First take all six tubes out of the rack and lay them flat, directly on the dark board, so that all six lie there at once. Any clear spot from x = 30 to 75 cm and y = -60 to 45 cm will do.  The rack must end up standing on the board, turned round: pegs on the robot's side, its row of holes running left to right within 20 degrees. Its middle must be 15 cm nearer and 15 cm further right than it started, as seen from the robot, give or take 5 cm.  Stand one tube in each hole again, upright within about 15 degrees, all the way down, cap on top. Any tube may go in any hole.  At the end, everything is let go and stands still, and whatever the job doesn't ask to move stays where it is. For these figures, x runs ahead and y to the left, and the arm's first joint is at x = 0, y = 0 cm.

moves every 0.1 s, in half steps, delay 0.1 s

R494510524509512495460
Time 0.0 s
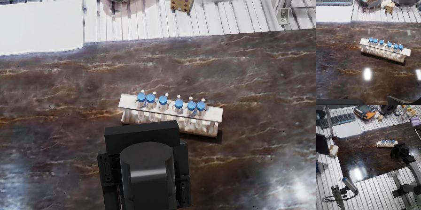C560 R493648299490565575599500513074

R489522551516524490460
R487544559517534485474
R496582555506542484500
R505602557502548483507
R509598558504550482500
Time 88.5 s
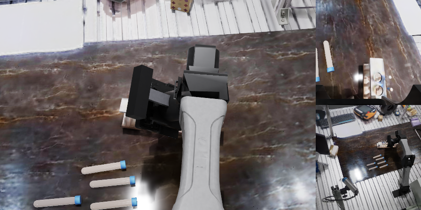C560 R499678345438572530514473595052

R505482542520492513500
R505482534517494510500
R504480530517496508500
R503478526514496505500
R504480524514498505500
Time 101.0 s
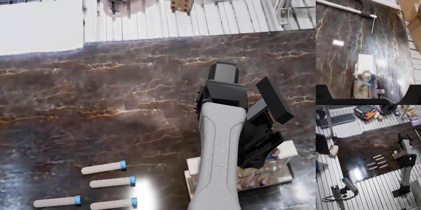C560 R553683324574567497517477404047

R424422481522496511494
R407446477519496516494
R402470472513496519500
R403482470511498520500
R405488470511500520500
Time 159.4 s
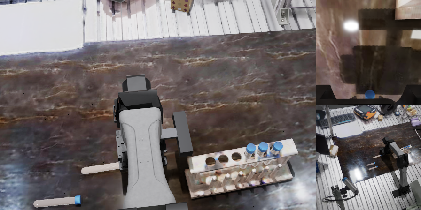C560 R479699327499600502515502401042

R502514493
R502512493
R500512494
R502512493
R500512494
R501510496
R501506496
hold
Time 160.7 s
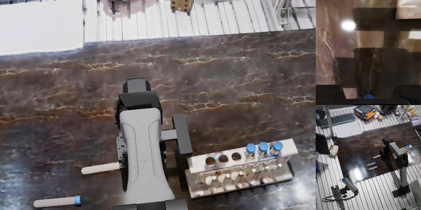C560 R479701327499600500516500401021

R500500500500500500485
R500500500500500500485
R500500500500500500485
R502476506506500500490
R501450510513500501490
R509428510524492496490
R519406509533484491490
R538392504541478485490
R558394499544474480490
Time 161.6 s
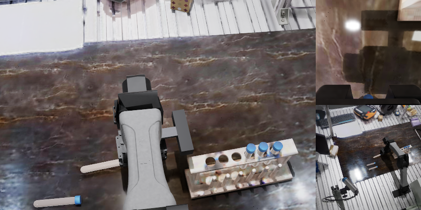C560 R479698327499600504519505402015

R570410492541474475490
R583424486536476472490
R591430486533480468490
R591430484532480466490
R589426484532480465490
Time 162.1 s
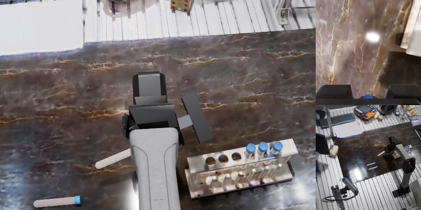C560 R490681329506594534538530412015

R587424483531480463490
R587426483532482458490
R588428481532484456490
R587432479529488455490
R587436477529490453490
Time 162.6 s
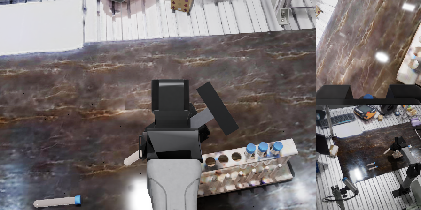C560 R503668329518581557556539427015

R584442475528492451490
R582446472526496450490
R585448471524500450490
R587450470521502449490
R591454469521506449490
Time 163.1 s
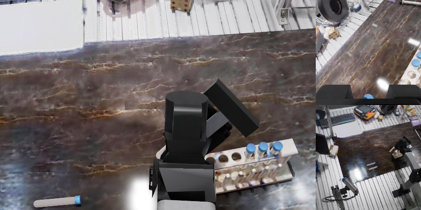C560 R516658329532559574571537440015

R591460467519508447490
R584470465517512448490
R579480464515516448490
R573488464513520449490
R571494462509524450490
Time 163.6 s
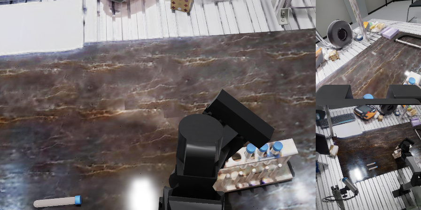C560 R529651330547530583580525445015

R554498463503522464490
R552500461503524466490
R547498467508526467490
R539506469503524472490
R529526469495520481490
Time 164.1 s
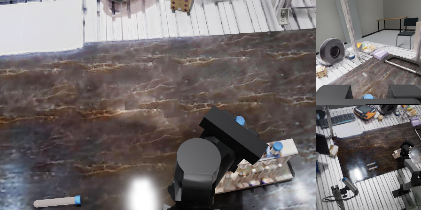C560 R537647328560508579578514439015

R522538475492518486490
R519542478493516489490
R513540480495514491490
R509538481495512491490
R507536481496512493490
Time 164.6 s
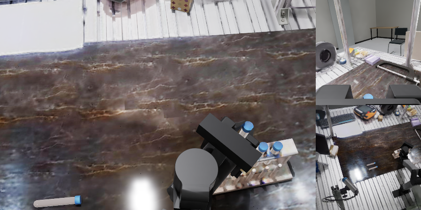C560 R541650327567501575574508433015

R507530481495510495490
R506524482493508498490
R504518482496506499490
R502516485498506499490
R502516485
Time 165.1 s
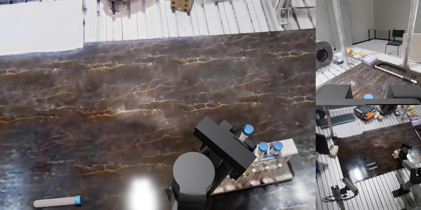C560 R542652326568500573573505432015

R501512487
R502506491
R501500496
hold
hold
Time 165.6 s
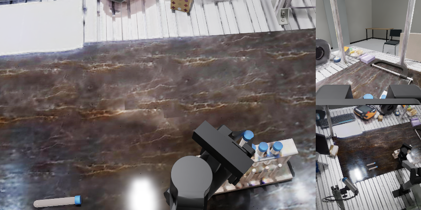C560 R542655324570501571571503430015

hold
R497510503498498501490
R498524507494498502490
R498532509492498500490
R496538509490498501490
R496536509490498501490
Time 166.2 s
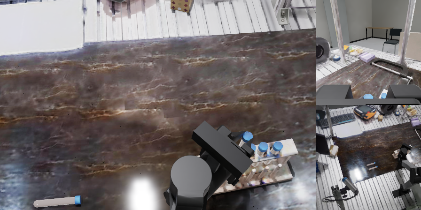C560 R542657325570502571571502430015

R498532507492498502490
R499540504496498501490
R500550500502500501490
R500560500
R500562500
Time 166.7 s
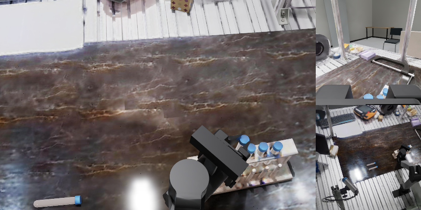C560 R542663325570502571571502430015

R501552502
R499534502
R499528502
R501526502
R501526502
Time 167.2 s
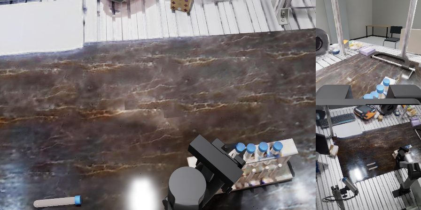C560 R542671325570503571571502430015

R501528502
R501528502
R501526502
R500522500
R500516500
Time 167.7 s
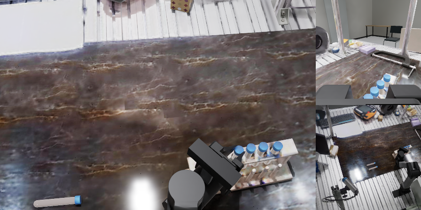C560 R542674325570503571571502430015

R501510502
R501508502
R501508502
R501506502
hold
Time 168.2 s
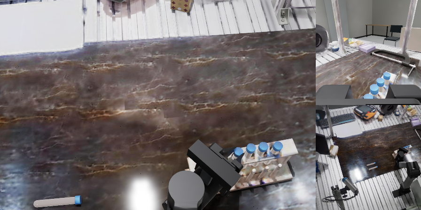C560 R542676325570504571571501430015

hold
hold
R501500502500498500518
R501500502500498500518
R501500502500498500517
hold
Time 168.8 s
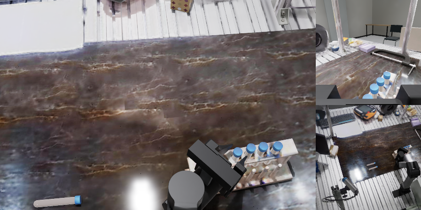C560 R542676325570504571571501430034

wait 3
R485484492
R474470482499498504500
R468460467500498506500
R463440462506500509500
R461446456507502517500
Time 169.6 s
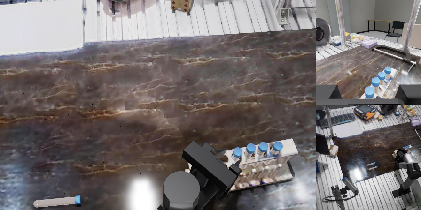C560 R538676322568509573573499432033

R460464451502502524500
R456478445502504531500
R452482445505506534500
R450484445508506537509
R451484447506506540509
